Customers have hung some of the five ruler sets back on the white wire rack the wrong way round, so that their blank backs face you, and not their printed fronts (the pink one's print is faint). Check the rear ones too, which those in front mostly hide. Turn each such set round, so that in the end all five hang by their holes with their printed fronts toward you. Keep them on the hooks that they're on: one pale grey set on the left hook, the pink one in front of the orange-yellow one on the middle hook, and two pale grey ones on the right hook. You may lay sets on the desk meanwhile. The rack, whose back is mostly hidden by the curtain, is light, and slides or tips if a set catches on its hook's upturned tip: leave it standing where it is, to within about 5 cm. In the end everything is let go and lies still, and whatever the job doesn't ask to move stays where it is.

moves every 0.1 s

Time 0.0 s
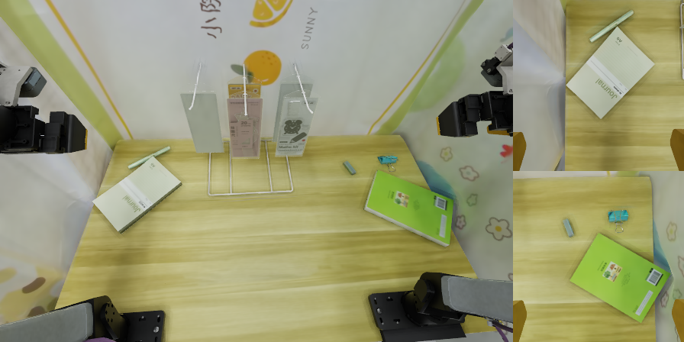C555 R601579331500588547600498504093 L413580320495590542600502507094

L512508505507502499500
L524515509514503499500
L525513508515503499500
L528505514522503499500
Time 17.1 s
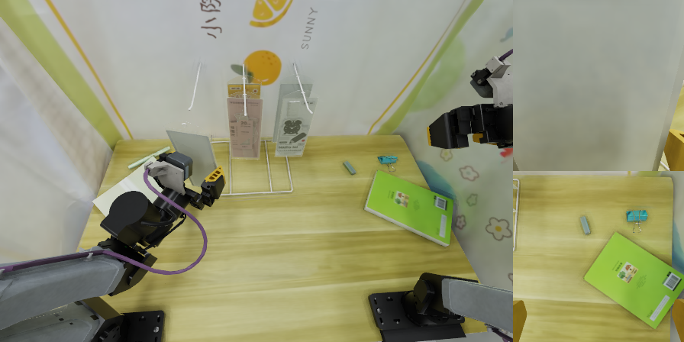C555 R594582328490586550599504512093 L475605330547498588588500453082

R452498494517478513500 L527506477499528502490
R449496494518477514500 L527505477499530502490
R449494496519477515500 L525503477499531501490
R448494496519476515500 L527502475500532501490
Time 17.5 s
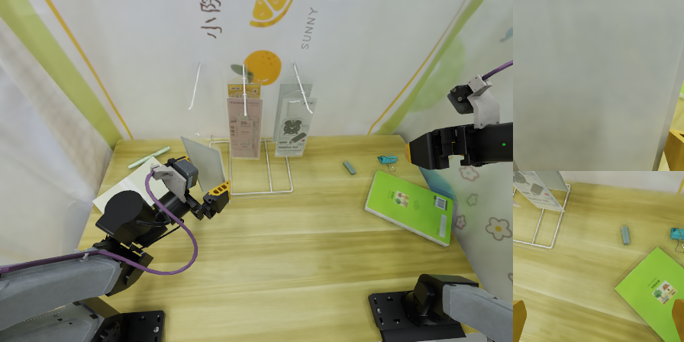C555 R580585323469577556594514532093 L481607324568500573573500432082

R448493495519476515500 L528502474500532501490
R447492495520476515500 L528502475500532501490
R447490494520477516500 L527500477500532501490
R448489494520478517500 L526495479501532500490
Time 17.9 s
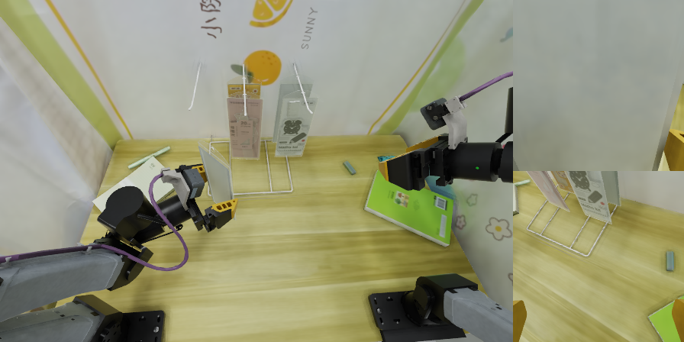C555 R565588319448564556581519555093 L488609317586503551551498414082

R449488494520479518500 L525492479502532499490
R449487493520479518500 L524495478502532499490
R449486493520479518500 L523497477502531500490
R449483492520479519500 L522496478502531499490
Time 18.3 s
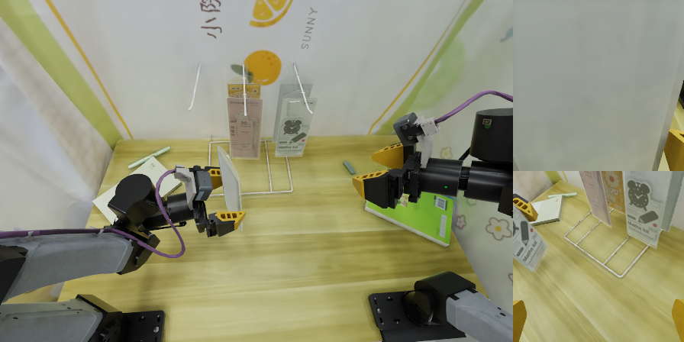C555 R551591315429549550565520573093 L495609310597504524524497403082

R450482492520479519500 L522494478503531499490
R451481491520479519500 L522497477502531500490
R451480490520479520500 L516497481502524500490
R451480489520479520500 L509500486502516500490
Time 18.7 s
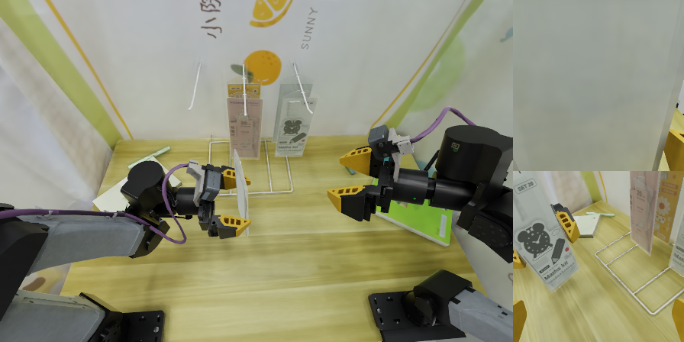C555 R537592312414532539545517587093 L500607305600502500500499400082

R451480488520479520500 L504503493500509500490
R452482488520479520500 L503505497500505501490
R453481487520479521500 L503503500500504500490
R456479486520480521500 L503502500501503500490
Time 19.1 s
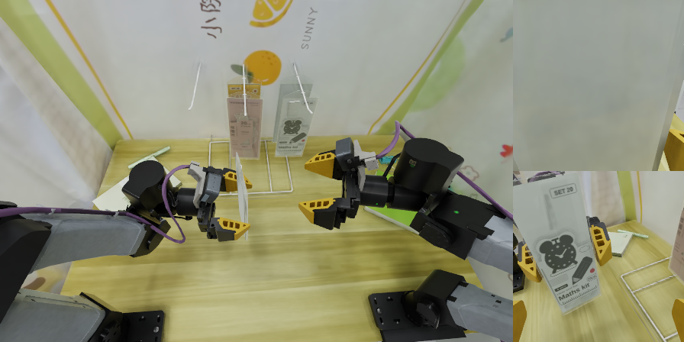C555 R522596309404518522525512596093 L500607304600502496496498400082

R468473488518485518500 L503502501
R474471489515487516500 L503502501
R478473490513489514500 L503502501
R477480490509489511500 L503502501
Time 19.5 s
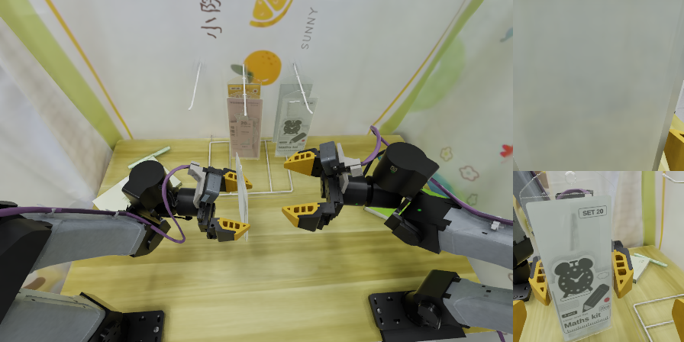C555 R514594307401507513513504599093 L500607304600502496496498400082

R480482492508491509500 L503502501
R483479494507493508500 L503502501
R485476496506494508500 L503501501
R486475497506495507500 L502499501
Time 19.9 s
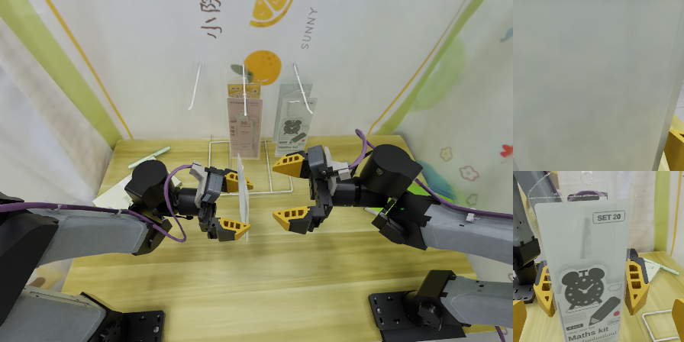C555 R509595306400504507507503600093 L501608304600503494494497400082

R486478497504495506500 L501498501
R486480497504495505500
R486482498503495505500
R489482498503496505500
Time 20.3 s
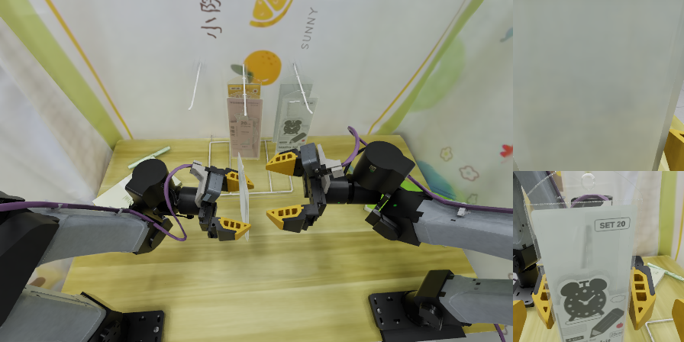C555 R506594306400504504504502600093 L501608304600502494494498400082

R493483498503497505500
R495482497503497505500
R495482497504497505500
R495482497504497505500
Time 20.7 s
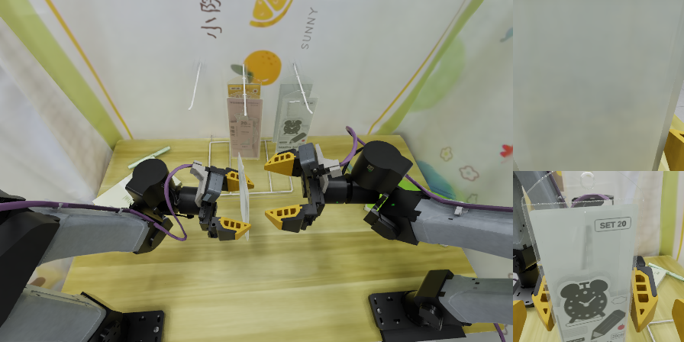C555 R505594305400504504504502600093 L501608304600502494494499400082

R495482498504497505500
R495482498504497505500
R495482498504498505500
R495482498503498505500
R495482498503498505500
R495483498503498505500
R495482499504498505500
R496483499504498505500
R496483499504498505500
R495483499503498505500
R496483499503498504500
R496483499503498504500
R496483499503498504500
R496484498503498504500
R496484498503498504500
R496484498503498504500
R496484498503498504500
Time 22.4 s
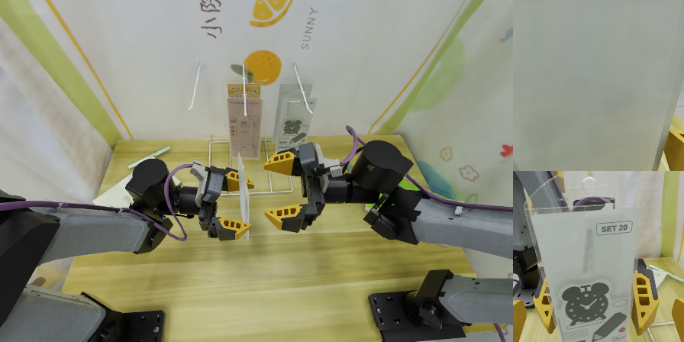C555 R505594305400503503503502600093 L501608304600502494494499400082

R496484499503498504500
R496486498503498504500
R498491498502498503500
R498494498
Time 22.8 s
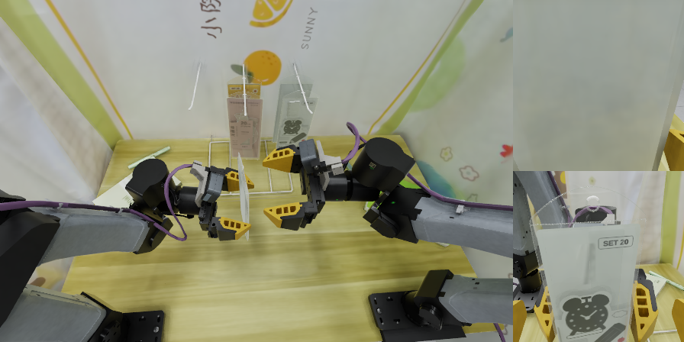C555 R504591305400501502502500600093 L501608304600502494494499400082

R499495499
R499495499
R499495500
R494497499500499501500
R490499499500498500500
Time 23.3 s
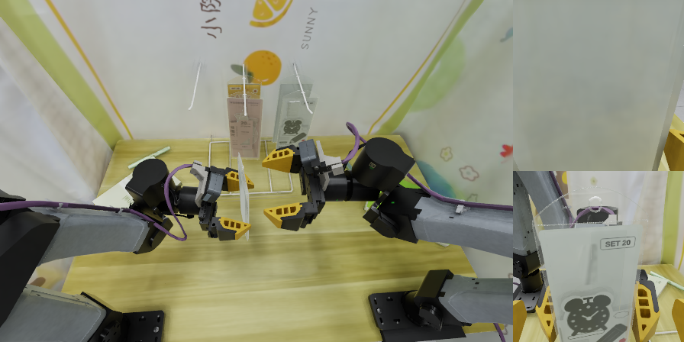C555 R504591305400501501501500600093 L501608304600502494494499400082

R486500499499497500500
R485501500499497500500
R487500499
R488498498500497501500
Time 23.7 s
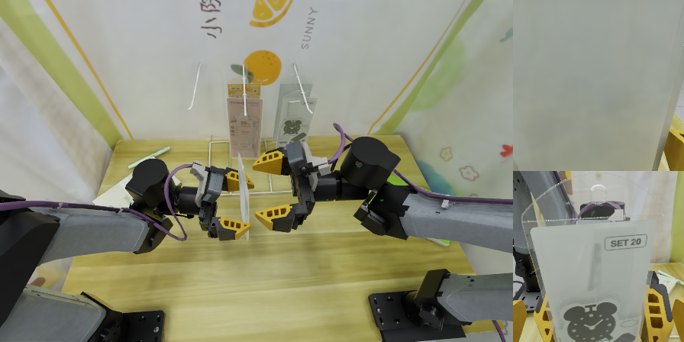C555 R500593304400503498498502600093 L501608304600502494494499400082

R489495499
R488495501501498501500
R491495501
R491496501
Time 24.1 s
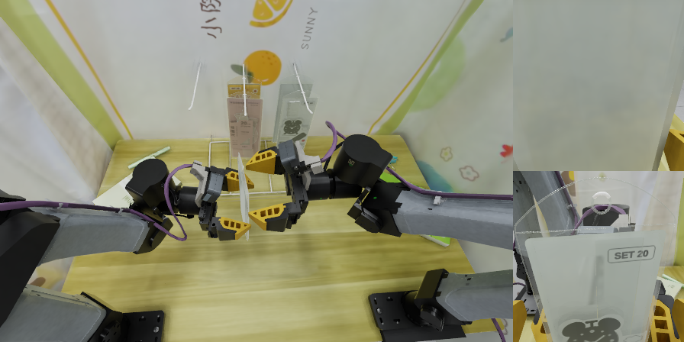C555 R497592304400502496496502600093 L501608304600502494494499400082

R491498501500499501500
R491500501
R491500501500499500500
R491497500500498501500
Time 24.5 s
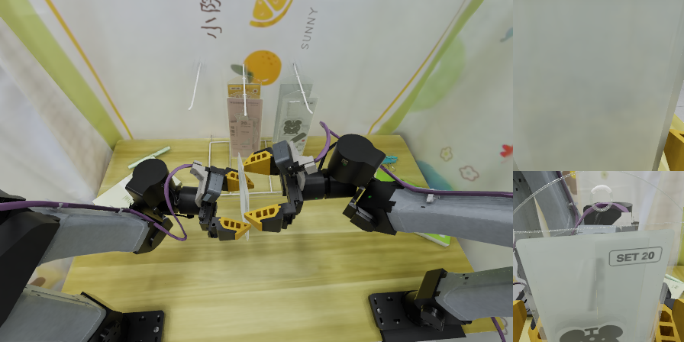C555 R495592304400503494494502600093 L501608304600502494494499400082

R492495501
R495497500
R497499500
R498498500
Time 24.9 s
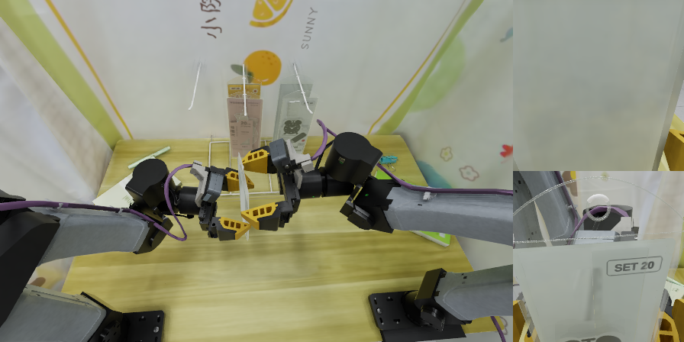C555 R494592304400502493493502600093 L501608304600502494494499400082

R498498499
R498498499
R498499499
R498499499
R498498500
R498498500
R498498499
R498498499
R498498500
R498498500
R498498500
R498498499
R498498500
R498498499
R498498500
R498498500
R498498500
R498498499
R498498499
R499498499
R499498500
R499498500501500501473
R499498500501500501473
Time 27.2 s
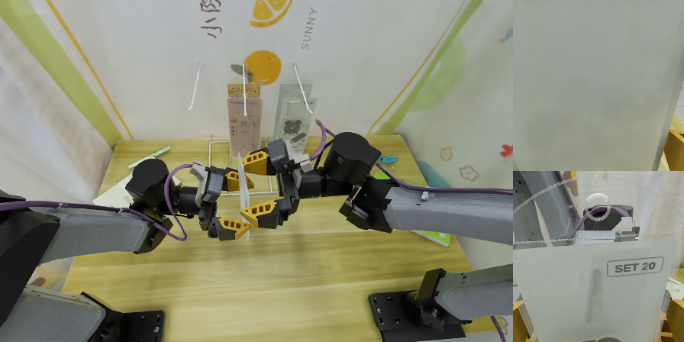C555 R493592304400502493493502600085 L501608304600502494494499400082

R499498500501500501482
R499498500501500501482
R499498500501500501482
R499498500
R499498500
R499498500
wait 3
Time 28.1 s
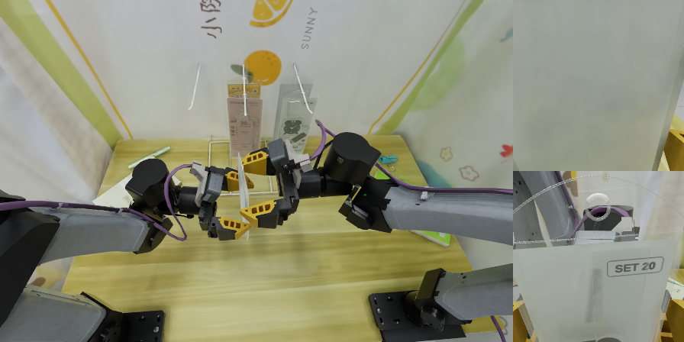C555 R493592304400502493493502600085 L501608304600502494494499400082

hold
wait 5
L501500499500500500514
L501500499500500500512
L500500499500500500510
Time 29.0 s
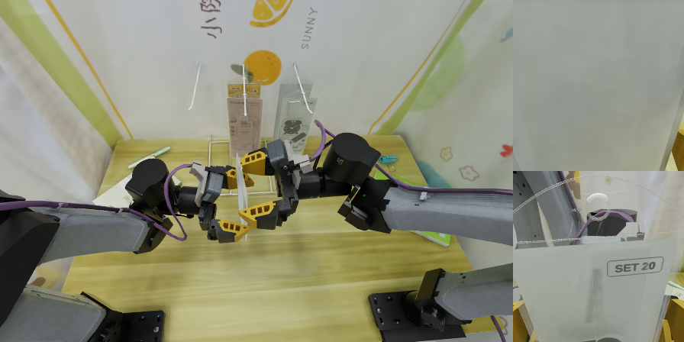C555 R493591303400501492492501600085 L501608304600502494494499400093

R502502503
R503504504
R503504504
R503504504
R503504504
R503505503
R502504502
R502504502
R502504502
R502504502
R502504502
R502504502
R502504502
R502504501
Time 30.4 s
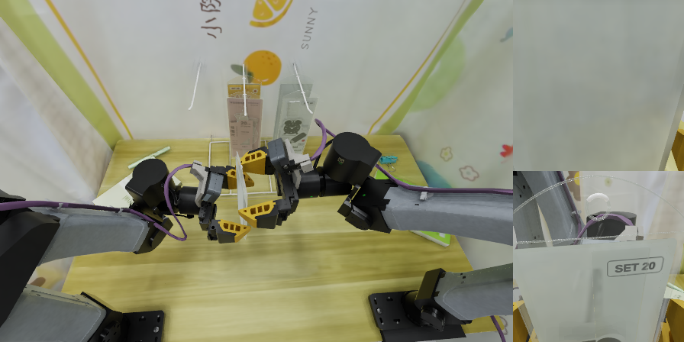C555 R493591303400500492492500600085 L501608304600502493494499400093

R501504500
R501504499
R501504499
R501504499
R501504499
R501504499
R501504499
R501503499
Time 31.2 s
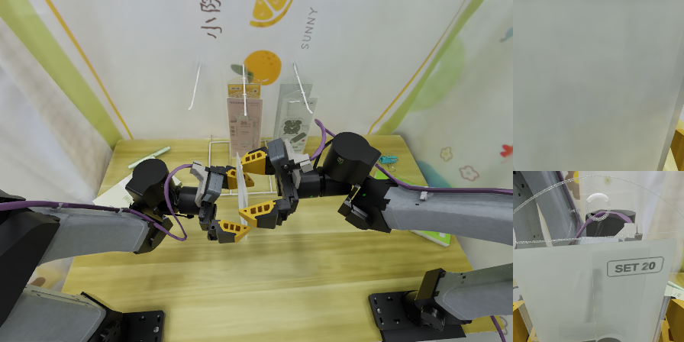C555 R493591303400501492492501600085 L501608304600502493493499400093

R501502499
R501502499
R501502499
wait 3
L486500501
L471500502
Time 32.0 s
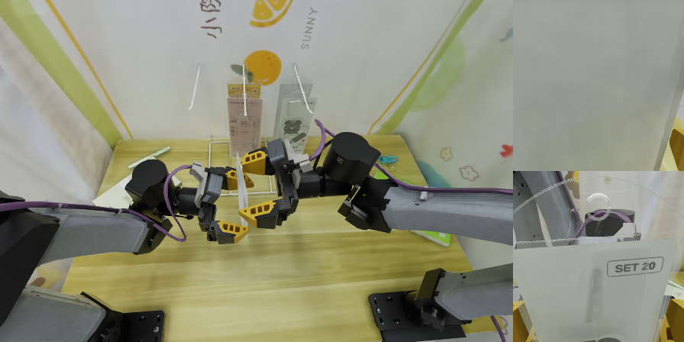C555 R493591303400501492492501600085 L500608304600502494494499400093

L458498504500497500500
L453496506501494500500
L464496501500496500500
R496501504500508499490 L467498502499491500500
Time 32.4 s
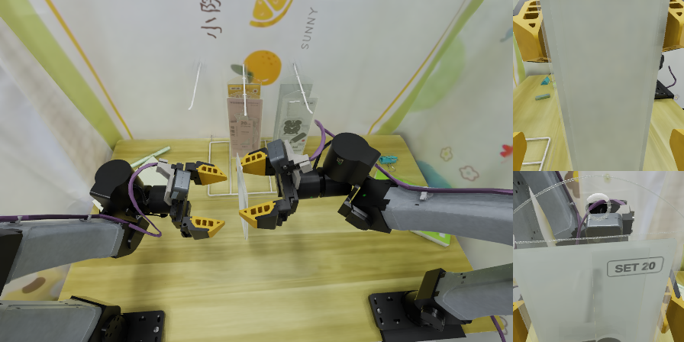C555 R493592303400501492492502600085 L487606306600501502502502400093

R492500509501516499490 L466500505496486501500
R489499514501523499490 L461498509496480501500
R487497514502526499490 L459496513496477500500
R487496519503528499490 L459500514495476500500
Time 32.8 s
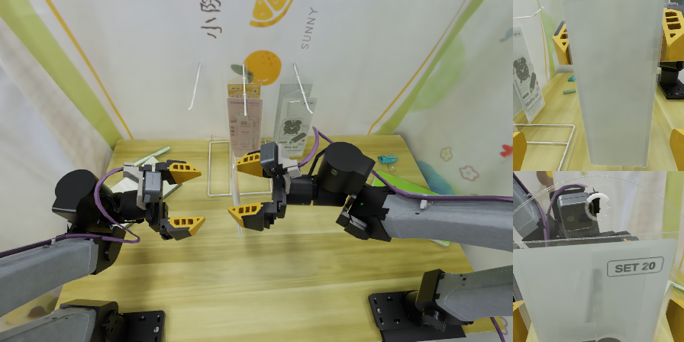C555 R489593305401504510510502599085 L475603307598501521521506402093

R488496522504530499490 L458503517492474500500
R489494524504531499490 L458502518492474499500
R488491525504532499490 L457502518492473499500
R487489527505532500490 L456505519492473498500
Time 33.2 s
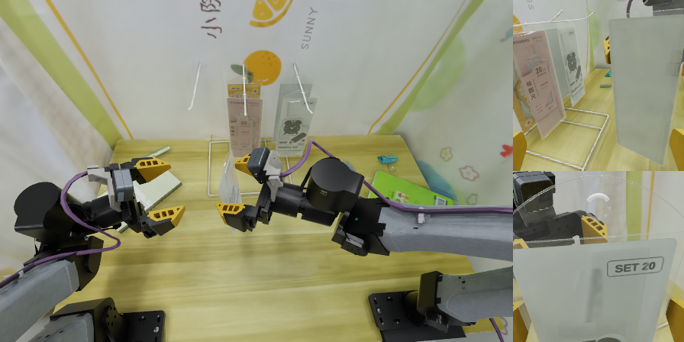C555 R486595309407508536536499593085 L462600311589500546546506411093

R485488528505532500490 L455505518491472498500
R486491528505532500490 L455504518492472497500
R487491526504532500490 L455503517492472497500
R488490525504532500490 L454504517493472497500
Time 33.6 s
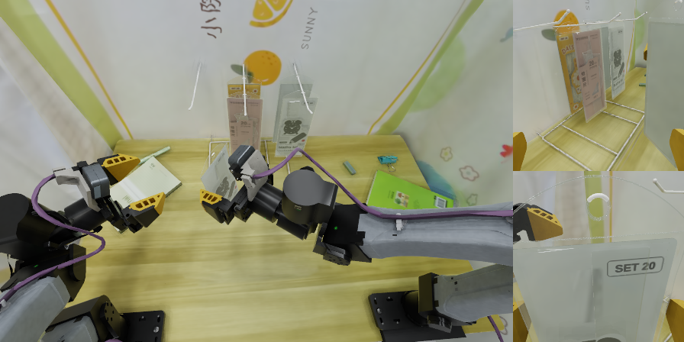C555 R481595315420508560560494580085 L449598315573500568568506427093

R489490524504532500490 L453505517493472496500
R490490523504532500490 L451503517493472496500
R490493521504532500490 L451502517494472496500
R491495520503532499490 L450500517495471497500
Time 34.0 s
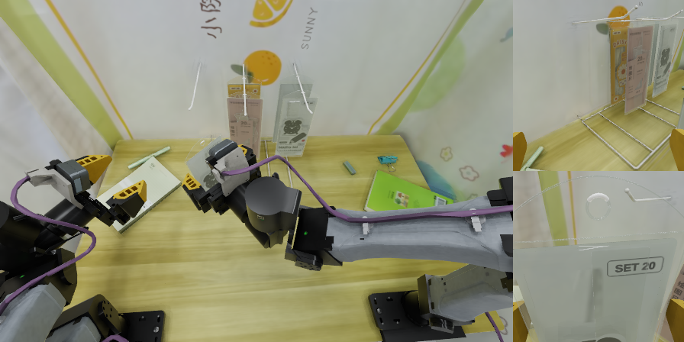C555 R477593321440506580580491560085 L436598319553501585585502447093

R491496518503531499490 L449496516496471497500
R492497517503531498490 L461495513497478498500
R493498516503531498490 L473493509498486499500
R493500515502531497490 L484493506499492500500
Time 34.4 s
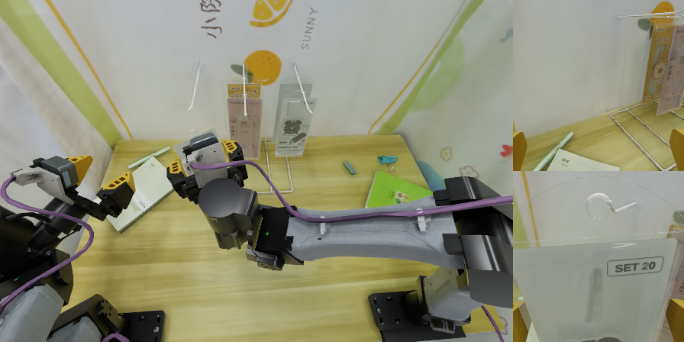C555 R473591327465504594593490535085 L428599322538503593593499462093

R493502514502530497490 L488493505500494500500
R494503515501528497490 L490492504500495500500
R496506514501524497490 L491492504501496500500
R497508513500520497490 L492492503501497500500
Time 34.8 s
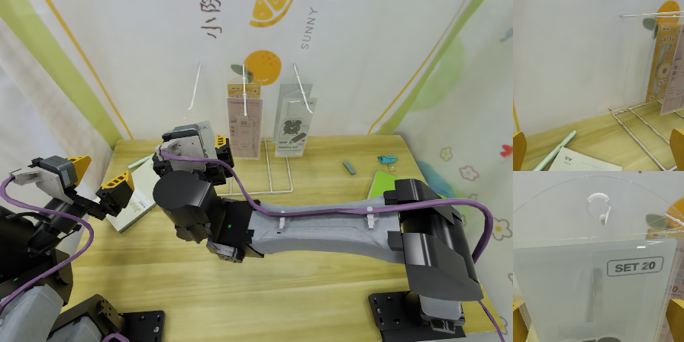C555 R470590332489502599599489511085 L427599322536503593593499464093

R500508512500515497490 L492492503501497500500
R500508510500511498490 L492492503501497501500
R500508510500508499490 L492492503501497501500
R499508512500507500490 L492492504501497500500
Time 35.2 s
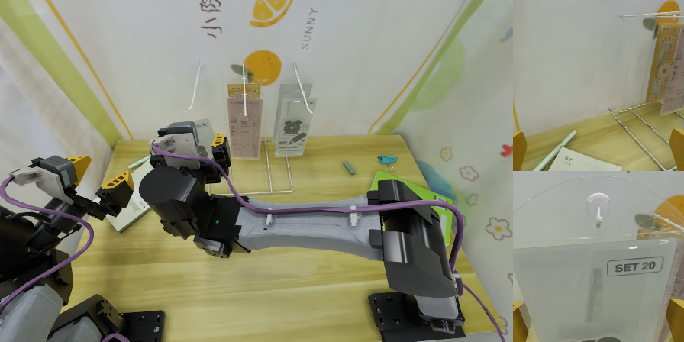C555 R470590334498501600599489503085 L427599322536503593593499464093

R498508512500505500490 L492492504501497500500
R497508512500505500490 L492492504501497500500
R497508508500504499490 L492492503501497501500
R496508505500503499490 L492492503501497501500
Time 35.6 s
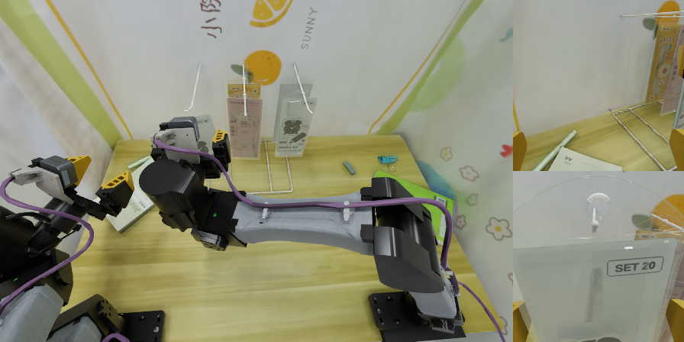C555 R470590337500501600599490500085 L427599322536503593593499464093

R497508502 L492492503501497501500
R496508502 L492492504501497500500
R496508502 L492492503501497500500
R497508502 L493493503
R497507502 L493493503
R496507502 L493493503
R496508502 L493493503
R497507502 L493493503
R496508502 L494493503
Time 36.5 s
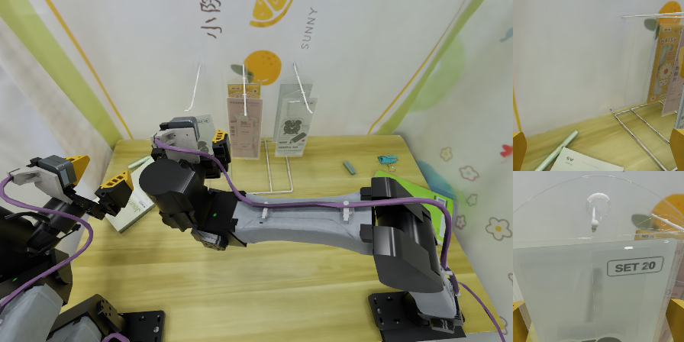C555 R470590337501501600599490500085 L427598322535503594594499465093

R496508502 L494493503
R497507502 L495495503
R496508502 L495497502
R496508502 L496497502
R497508502 L496496502
R497507502 L496496502
R497508502 L496497502
R497508502 L496496502
R497507502 L496496502
R497507502 L496496502
R496508502 L496496502
R496507502 L496496502
R497508502 L497496502
R496507502 L497495502
R496507502 L497495502
R496507502 L497496502
R496508502 L497496502
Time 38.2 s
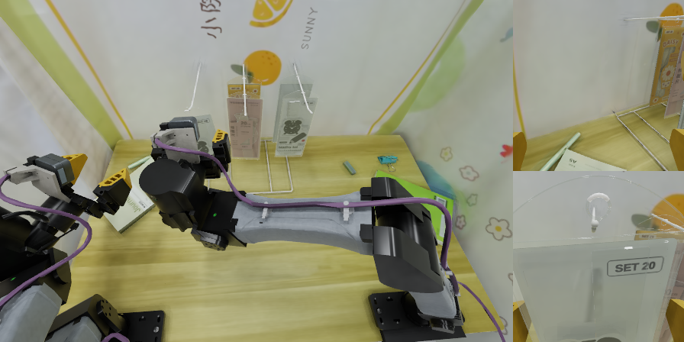C555 R470590337501501600599490499085 L426597323534502594594500466093

R496508502 L497496502
R498507502 L497496502
R499505501 L497496502
R499504501 L497496502
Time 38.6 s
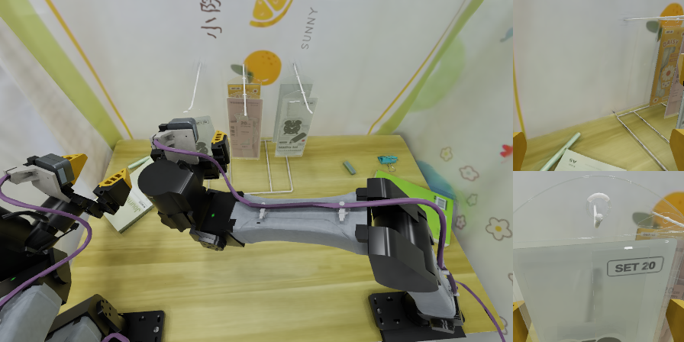C555 R469591337501501600599490499085 L426597323534502594594500466093

R499504501 L497496502
R499504501 L497497501
R499504501 L497498501
R498504501 L497498501
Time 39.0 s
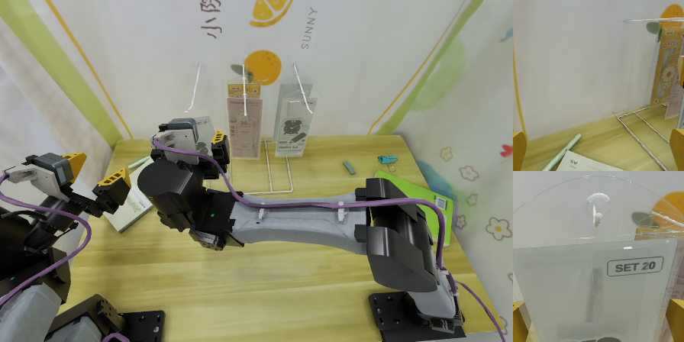C555 R469592338502501600599490498085 L426597323534502594594500466093

R498503501 L497498501
R499502501 L498498501
L498498501
L498498501
L498498501
L498499501
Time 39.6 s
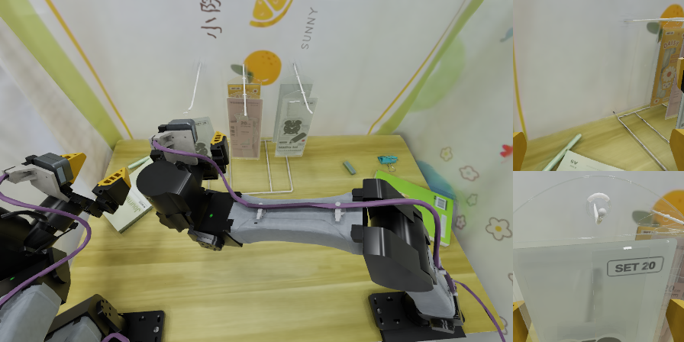C555 R469592338502501600599490498085 L426597323534502594594500466093

L498499501
L498499501
L498499501
L498499501
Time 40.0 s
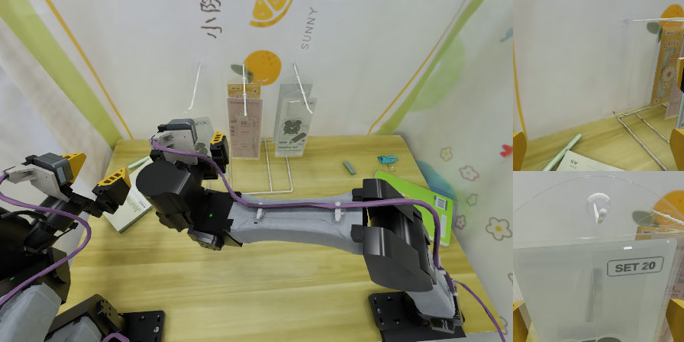C555 R469592338502501600599489498085 L426597323534502594594500466093

L498499501
L498499501
L498499501
L498498501
R501501502 L498498501
R502502505500501500490 L498498501
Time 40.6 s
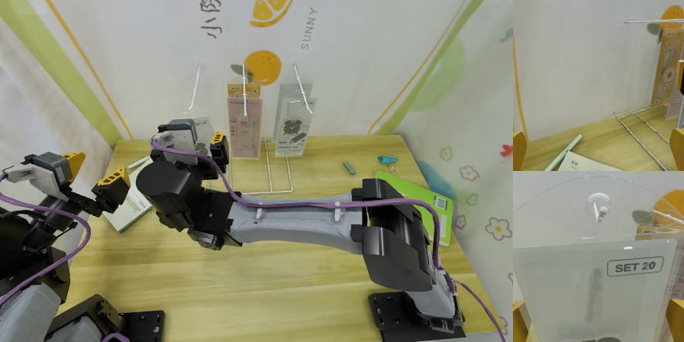C555 R469592338503501600599489498085 L426596323534502594594500466093

R502502505
R502503507500502500490
R501502507
R500502505
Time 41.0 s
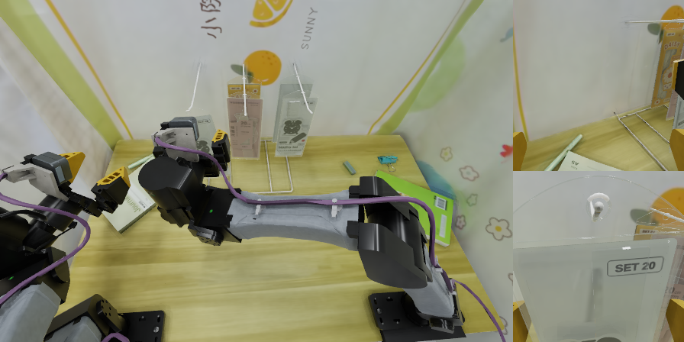C555 R470593340504501600599489496085 L426596323534502594594500466093

R500501502
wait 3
R500501501
R500501504500501500490
R500502506
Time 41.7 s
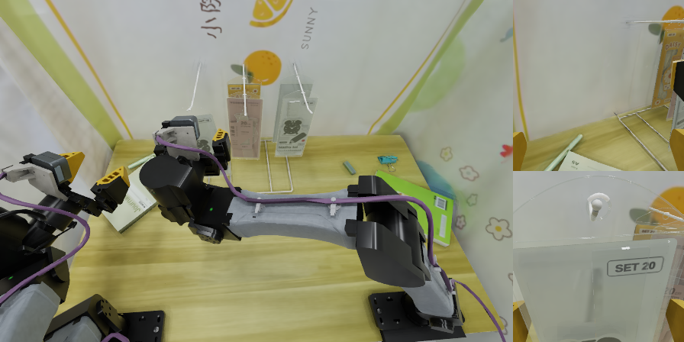C555 R470593341505501600599489495085 L425596323534502594594500466093

R499502509500502501490
R500502507
R500502504
hold
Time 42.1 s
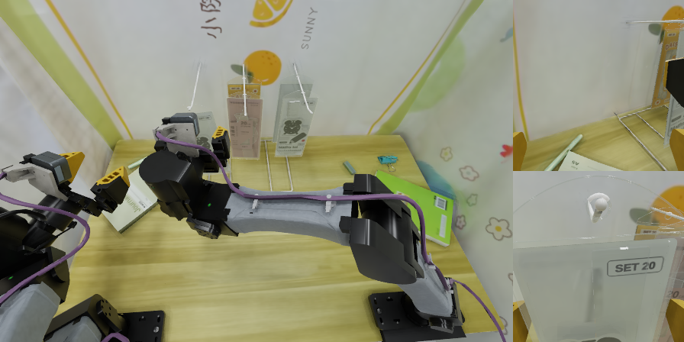C555 R470594343507501600599489494085 L425596323534502594594500466093

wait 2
R500502503
R500504506
R500506510500502501490
R500507512
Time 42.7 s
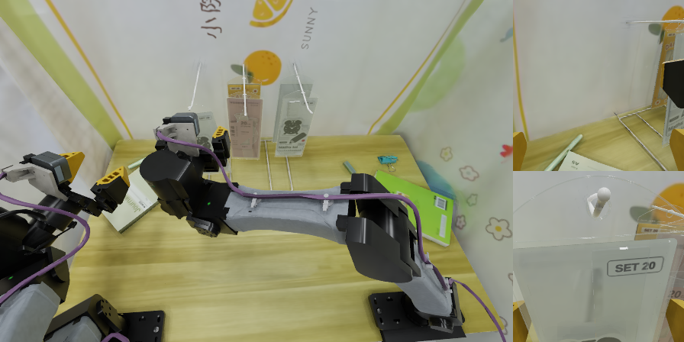C555 R470595345508501600599489492085 L425596323534502594594500466093

R499506512
R500506511500502501490
R498504512500502502490
R498503512500502503490
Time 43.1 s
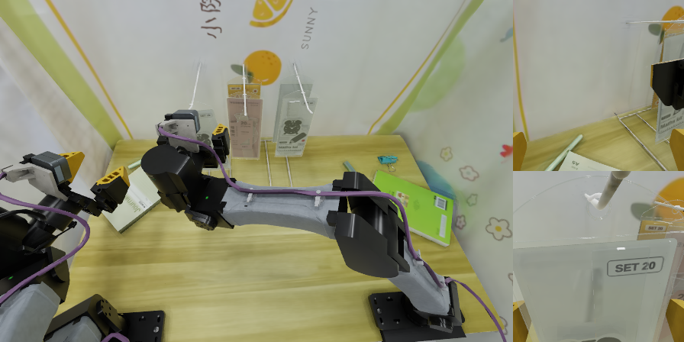C555 R469596349510501599599489490085 L425596323534502594594500466093

R499502511501502503490
R500501507
R499501506501501503490
R499500507501501503490
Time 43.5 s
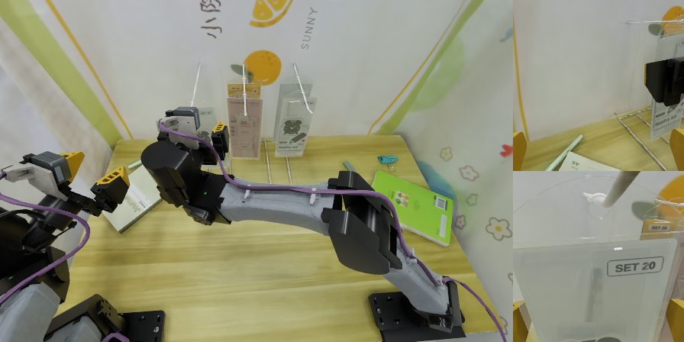C555 R469597351512501599599491489085 L425596323534502594594500466093

R499500509501501504490
R500500510501502503490
R500500508501501503490
R500501504
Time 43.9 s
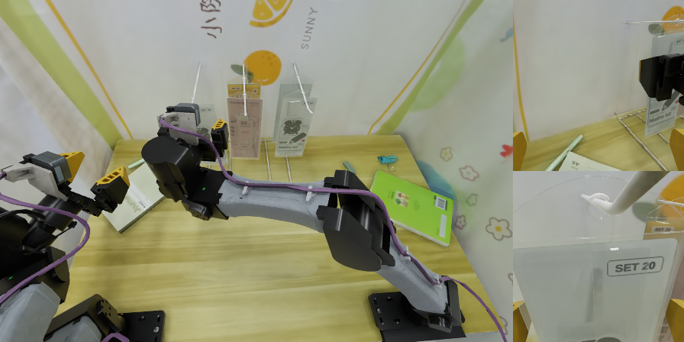C555 R469597354513500599599492487085 L425596323534502594594500466093

hold
hold
hold
R499500500500500502514
